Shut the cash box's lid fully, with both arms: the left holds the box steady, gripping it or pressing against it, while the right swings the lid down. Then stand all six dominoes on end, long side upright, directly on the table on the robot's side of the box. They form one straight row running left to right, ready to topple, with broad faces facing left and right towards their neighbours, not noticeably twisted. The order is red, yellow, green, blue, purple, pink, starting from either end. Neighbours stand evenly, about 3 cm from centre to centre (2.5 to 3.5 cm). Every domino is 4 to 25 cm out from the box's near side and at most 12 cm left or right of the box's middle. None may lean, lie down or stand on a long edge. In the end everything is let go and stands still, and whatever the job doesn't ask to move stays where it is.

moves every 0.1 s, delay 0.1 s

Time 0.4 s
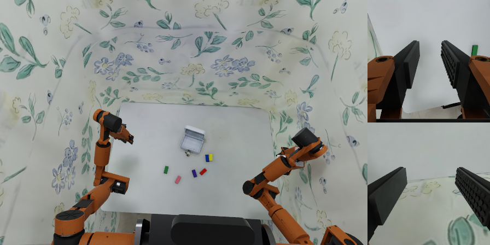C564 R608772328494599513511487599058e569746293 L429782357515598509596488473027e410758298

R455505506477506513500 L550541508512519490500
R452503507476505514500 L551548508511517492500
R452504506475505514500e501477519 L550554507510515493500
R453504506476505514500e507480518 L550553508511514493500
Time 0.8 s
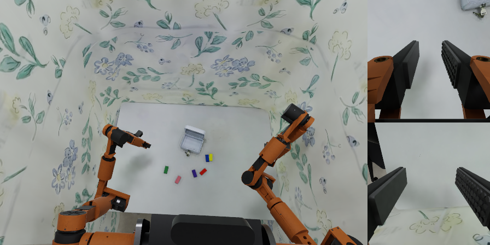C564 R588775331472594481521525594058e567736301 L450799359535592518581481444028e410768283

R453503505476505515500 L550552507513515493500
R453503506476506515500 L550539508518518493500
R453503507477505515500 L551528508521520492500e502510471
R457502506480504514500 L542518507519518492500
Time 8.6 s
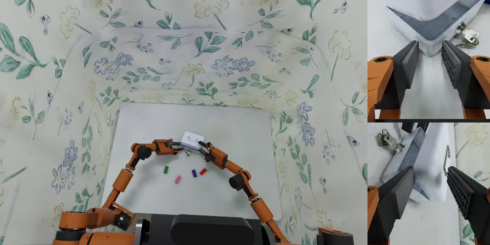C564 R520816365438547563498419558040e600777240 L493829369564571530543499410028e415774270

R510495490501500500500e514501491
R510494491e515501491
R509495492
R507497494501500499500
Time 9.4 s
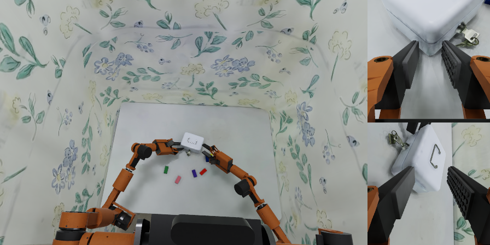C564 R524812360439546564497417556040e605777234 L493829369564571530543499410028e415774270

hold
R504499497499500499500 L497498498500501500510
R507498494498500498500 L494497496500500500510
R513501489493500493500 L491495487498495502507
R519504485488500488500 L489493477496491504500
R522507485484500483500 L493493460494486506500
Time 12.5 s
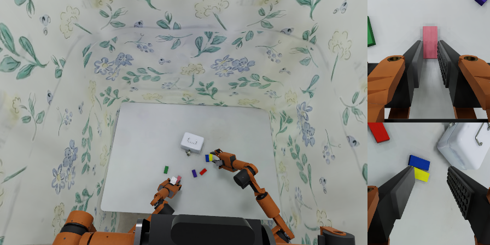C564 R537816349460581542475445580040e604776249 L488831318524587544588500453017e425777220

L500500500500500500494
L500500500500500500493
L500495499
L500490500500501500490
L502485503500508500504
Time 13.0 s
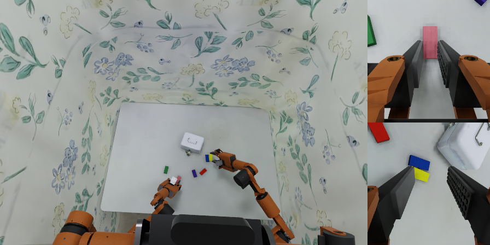C564 R537816349460581542475445580040e604776249 L488830318524587543588500452017e423778223

L505481504500513500500e482505527
L506493505500515500500
L505506507501516500490
L503513505500509500490
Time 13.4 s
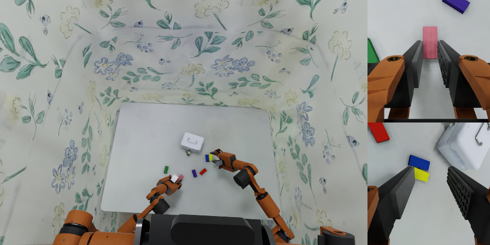C564 R537816349460581542475445580040e604776249 L491827319533587537575499434017e418779230

L500515502500503500504
L500510501
L500505500
L500502500500500500490
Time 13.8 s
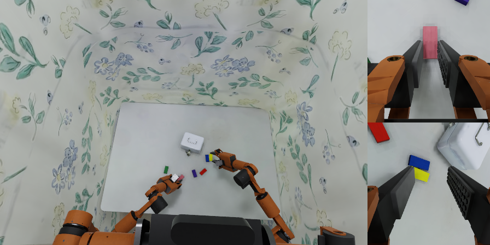C564 R537816349460581542475445580040e604776249 L491831320534587536573500432017e414779233

hold
L500500500500500500504
hold
R496500495499495496500 L500500500500500500519
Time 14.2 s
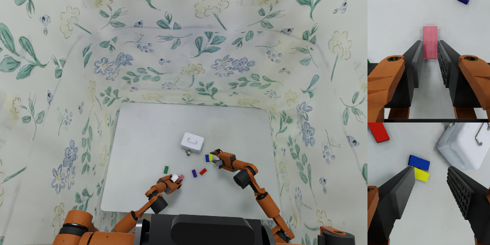C564 R537816349460581542475445580040e604775251 L491831320534587536573500432017e414779233

R493500489498490493500 L500499500500500500518
R489500484498480488500 L500499500500500500514
R485500480497471484500 L500499500
R486501481496465484500 L500497500
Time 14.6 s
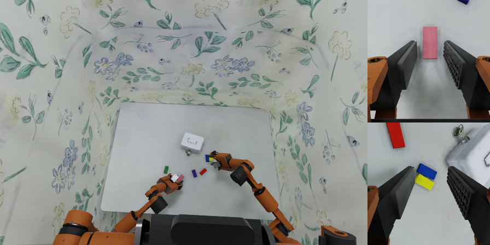C564 R533816344463588531450453573040e604773259 L491831320534587536573500432033e414779233

R487503484496460485500 L499495500
R487503487497458489500 L492489505498497501500
R486503489498458494500 L485484509495494502500
R487504490499457499500 L473480518493490502500
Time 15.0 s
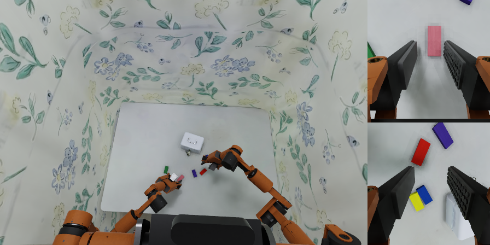C564 R526818336470595501407470521040e603763282 L487828321531589534576499435033e415779237

R486504490500456502500 L462480523492488503500
R485503491503458505500 L455480527492488503500
R485503492504458508500 L450480531493488503500
R486503493506458510500 L453483530494488504500
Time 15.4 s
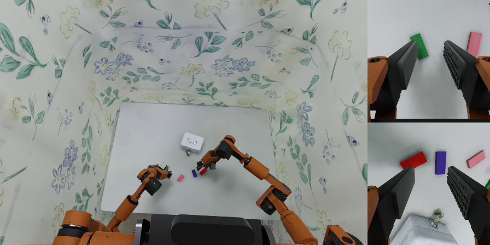C564 R520820332469593483417464457040e601755292 L468819334521594528587496450033e419779251

R485503493507459511500 L460487525493488504500
R486503493507460511500e494486514 L471493518494490503500
R486503494508460512500e493486513 L483497512496492502500
R486503495510460514500 L492498506498496502500
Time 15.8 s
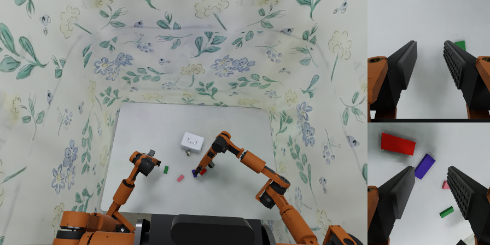C564 R514822329466590474469463413040e598750298 L456816342512597523593497464033e419777262

R486503494510460514500 L499498502
R483503493510460514500
R481502493510461514500
R475503492510463514500
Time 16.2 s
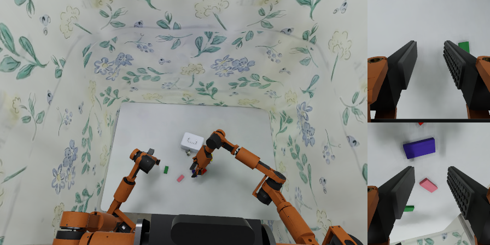C564 R508823327465588468526476407040e592746301 L455816343511597522594497465033e420776264

R471504491510466513500 Le494500500
R473504491508474510500 Le494500500
R478505492505482507500
R487504495503490504500
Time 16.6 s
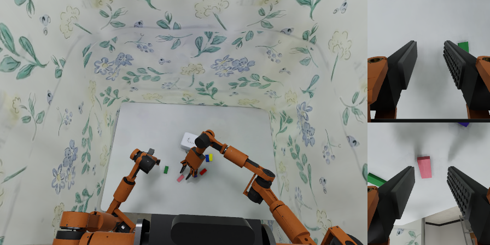C564 R496825324466586463571498429040e580742302 L456816342511597522594497465033e419776265

R496504499501497501500
R499502500e498494504
Re500495504
hold
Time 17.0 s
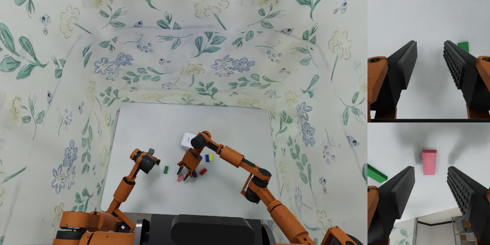C564 R494826323466586463573500432040e577740302 L456816343511597522594497465033e419776265

hold
hold
R500504501
R500507502
R500510502
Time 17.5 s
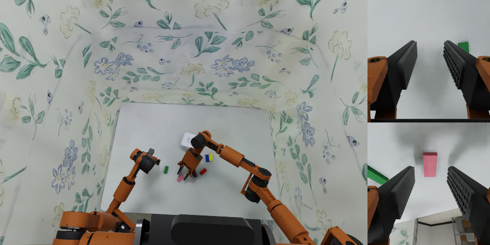C564 R495827324466587463573499431040e576740302 L456816343511597522594497465033e419776265

R500512502
R500509501
R500506500
R500503499500500500470
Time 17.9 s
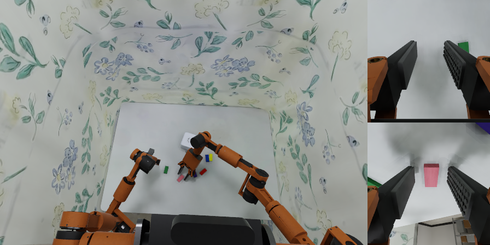C564 R495831325466587463573500431040e574739301 L456816343511597522594497465033e419776265

R500501499500500500470e501496503
R500500500500500500480e501496504
R501500500500500499493
R500500500500500500493
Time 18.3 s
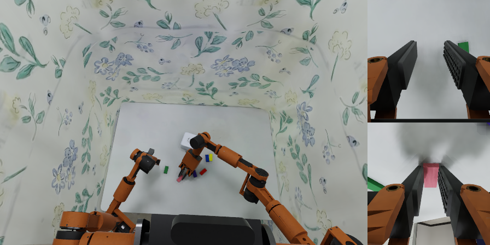C564 R494831324466586463573500432017e574739302 L456816343511597522594497465033e419776265

R500500500500500500493
R500496500499502499490
R499491500499503499490
R498483498496511498490
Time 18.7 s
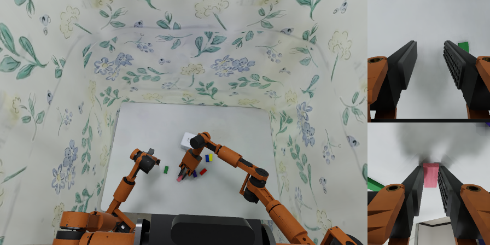C564 R493830324466586463571499430017e577739302 L456816343511597522594497465033e419776265

R497478497493520496490
R497481496489529495490
R497486496486536493490
R498494496484539493504
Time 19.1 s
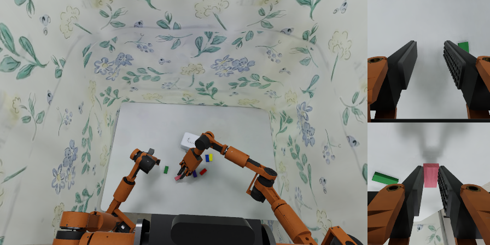C564 R492822323457584466533479408017e586743302 L456816343511597522594497465033e419776265

R499500497483540493500
R499501495482539494490
R500501496481538494490
R499501495479537495504
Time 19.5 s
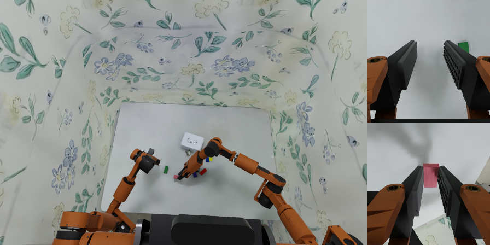C564 R491821321446579473472452417017e596751296 L456816343511597522594497465033e419776265

R498501496478537496500
R497501496477537497490
R497501495476536497490
R497501496474535498490e510516478
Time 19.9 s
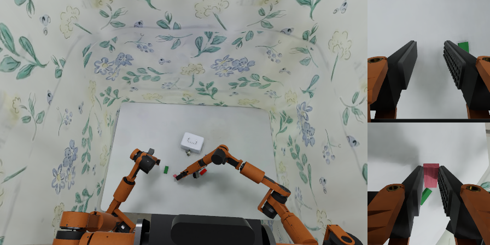C564 R490821320435574480434433467017e602759286 L456816343511597522594497465033e419776265

R496500496473535499504
R497500496472534499500
R497500497471533500490
R496501497471532502490
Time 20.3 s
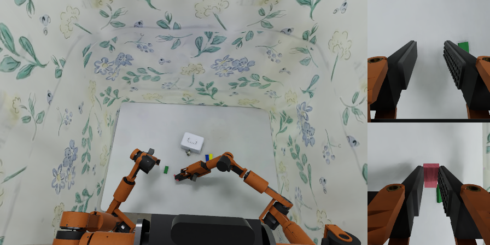C564 R488821319426566487434433535017e604766275 L456816343511597522594497465033e419776265

R496500497471531502504
R497500497468530503500
R496500498467529504490
R495501498468528504490
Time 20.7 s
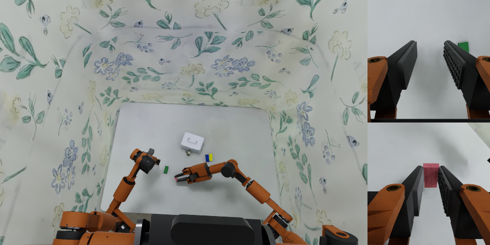C564 R487821319418557495468462587017e603772262 L456816343511597522594497465033e419776265

R494502497468527505504
R493507496475521504490
R493512496482515503493
R495512497490508502494
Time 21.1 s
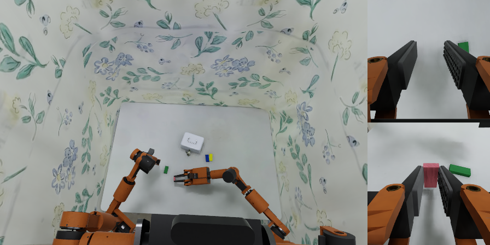C564 R485824318414551503501497600017e599775253 L456816343511597522594497465033e419776265

R497512497496503501493
R498508498
R499504499e506499506
Re506499506
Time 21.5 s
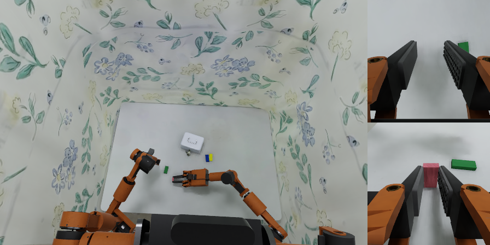C564 R483826318413549504505500600017e597775251 L456816343511597522594497465033e419776265

hold
hold
hold
R500500500500500499518
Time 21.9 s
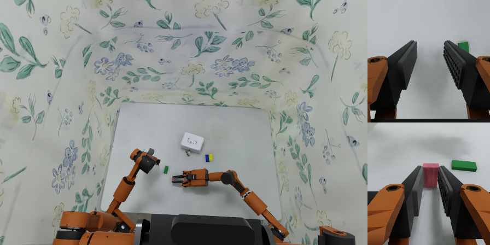C564 R483826318413549504505500600017e599775252 L456816343511597522594497465033e419776265

R500500500500500500518
R500500499500500500514
R499497499
R502496500e507499505
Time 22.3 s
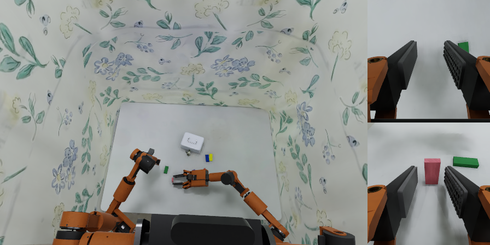C564 R483827318413550504505501600033e600775252 L456816343511597522594497465033e419776265

R504496500e510499505
R510489503506496496500
R515482506511493493500
R517482509519487487500
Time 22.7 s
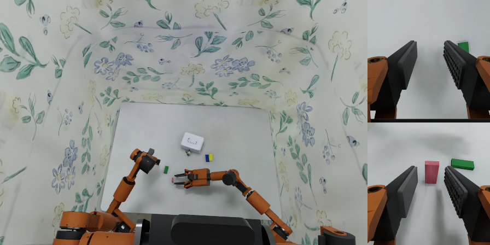C564 R487822319416554503499493600033e603774256 L456816343511597522594497465033e419776265

R517485510526482481500
R515490511530477478500
R512495509531474478500
R512496508529472478500
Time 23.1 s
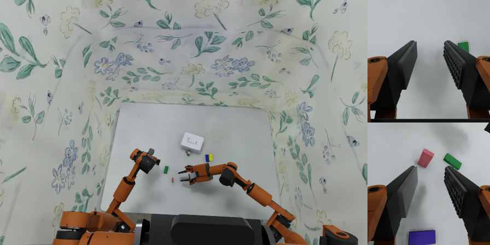C564 R494818322437577506460461583033e605769270 L456816343511597522594497465033e419776265

R513497509527471478500
R514499509526469479500e489480534
R515500508524467479500e489480530
R515501507523467478500
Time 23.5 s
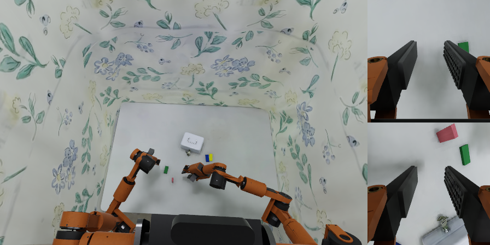C564 R502819325463592514415460535033e602760285 L456816343511597522594497465033e419776265

R514501507522467479500
R517506505520470480500
R519510506519473481500
R516513506514480486500
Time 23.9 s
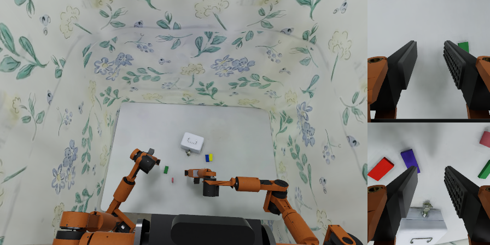C564 R509821327483594529402488481033e599753294 L456816343511597522594497465033e419776265

R515515505509487490500
R509511502505494495500
R502506500
R500503500
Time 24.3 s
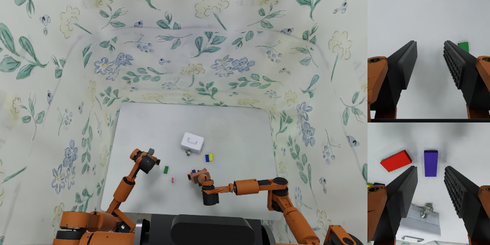C564 R513826328488593535405500469033e600752295 L456816343511597522594497465033e419776265

hold
hold
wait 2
R499503498
R499506497
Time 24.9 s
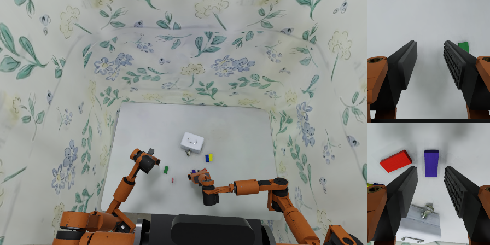C564 R513827328488593535405500469033e600753295 L456816343511597522594497465033e419776265

R499510497500499499500
R499513497
R499509498
R500505499
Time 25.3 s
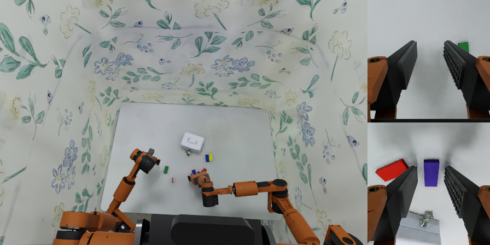C564 R513831327489593535405501469033e599753294 L456816343511597522594497465033e419776265

R500503499500500500477
R500501500500500500477
R500500500500500500485
R500500500500500500493
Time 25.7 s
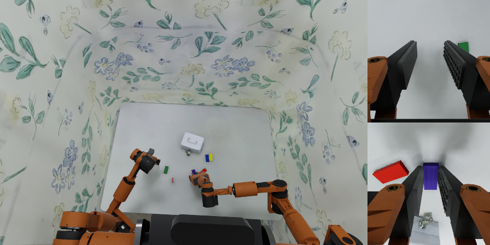C564 R513832327489593535405501468017e599754293 L456816343511597522594497465033e419776265

R500500500500500500493
R500500500500500500493
R499495500500502501490
R499491500500503502490
R496480501498511508490
R494471502496519514490
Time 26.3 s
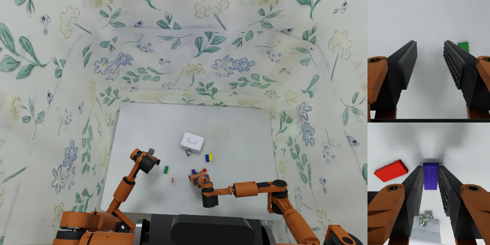C564 R512829327487593535404497474017e600754292 L456816343511597522594497465033e419776265

R493473502493527519490
R492477501491534522504
R490486499484536519500
R489495498478534516490
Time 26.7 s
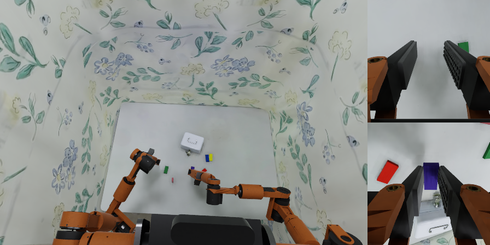C564 R509818328475592531410466528017e601760286 L456816343511597522594497465033e419776265

R487497497473532514490
R485498494469529512490
R485497494469527517504
R486498493470526522500
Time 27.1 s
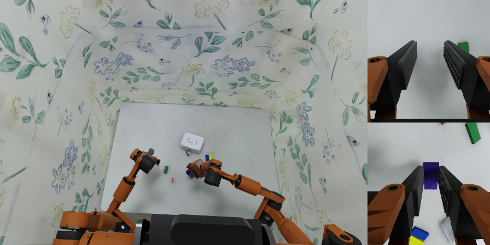C564 R502816326461592505443471577017e597764279 L456816343511597522594497465033e419776265

R489500493473525528490
R491502493477524532490
R490508489479522532490
R487511486480520532490
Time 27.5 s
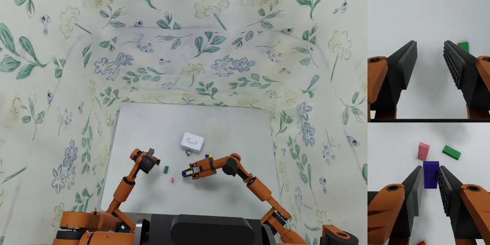C564 R497817323423564498486486598017e602771263 L456816343511597522594497465033e419776265

R486516485485515525490
R486520486489510519504
R492519491493505511490
R496513497497503504493
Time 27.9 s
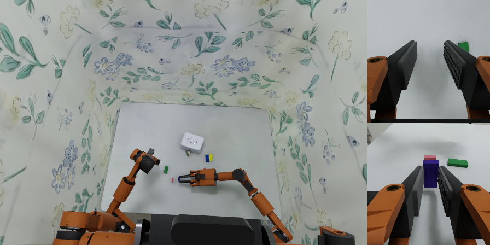C564 R492826317408539503503501600017e602776248 L456816343511597522594497465033e419776265

R498508499499501501493
R499503500500500500493
hold
Re505499503
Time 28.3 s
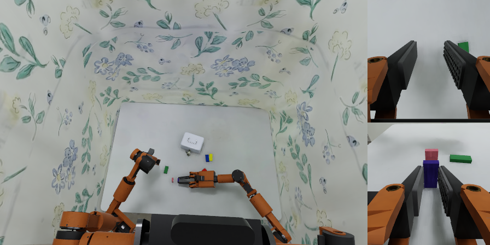C564 R491827318407537504504501600017e601776248 L456816343511597522594497465033e419776265

Re505499503
hold
hold
hold
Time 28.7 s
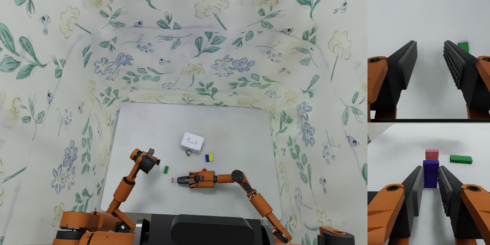C564 R491827318407537504504501600017e601776248 L456816343511597522594497465033e419776265

hold
hold
hold
hold
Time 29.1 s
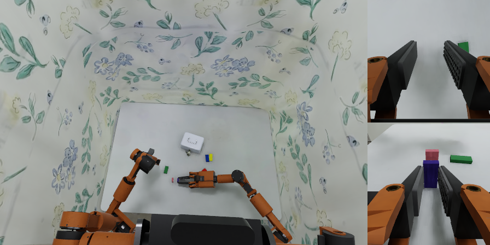C564 R491827318407537504504501600017e602776248 L456816343511597522594497465033e419776265

R500500500500500500518
R500500500500500500518
R500499500500500500514
hold
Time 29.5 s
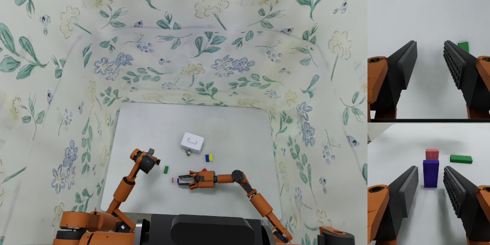C564 R491827318407538504504501600032e602776248 L456816343511597522594497465033e419776265

R502498500
R504496500
R505487502503497499500
R506478505506494498500
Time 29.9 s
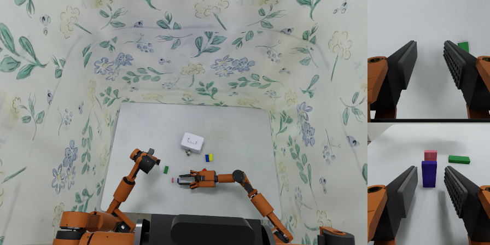C564 R492824318408538503503499600033e603775250 L456816343511597522594497465033e419776265

R505472510514489494500
R504471513521484491500
R504478514526479489500
R504484514529475486500
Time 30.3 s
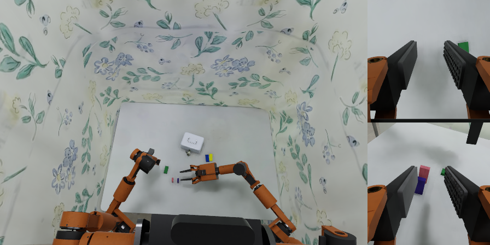C564 R494814322412548495483477596033e607773259 L456816343511597522594497465033e419776265

R508491514531475484500
R511494516533476484500
R514497515533477482500
R517499516533478479500
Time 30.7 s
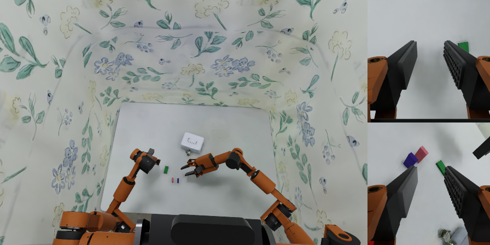C564 R499811328434575495437448557033e608764279 L456816343511597522594497465033e419776265

R521501516532480478500
R525502518533482477500
R528504518531485476500
R531507517529487475500
